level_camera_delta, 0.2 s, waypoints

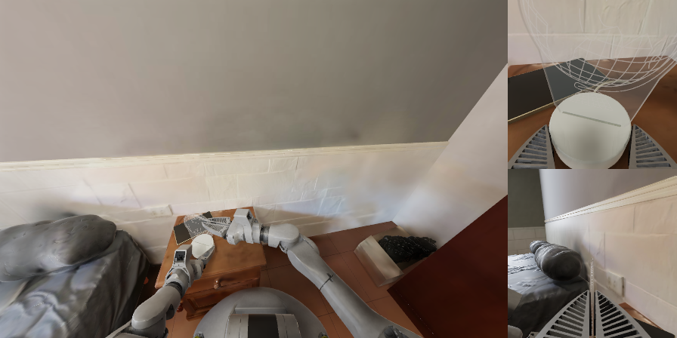R -200 515 385, -96 10 26, 27 6 96, 4. L -243 674 365, -1 57 82, 100 0 2, 102. Base. Camera 697, 0 54 84, 100 0 0

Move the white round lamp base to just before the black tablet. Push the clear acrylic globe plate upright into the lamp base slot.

R500503498500500500496 L500500500500500500459 B500500500
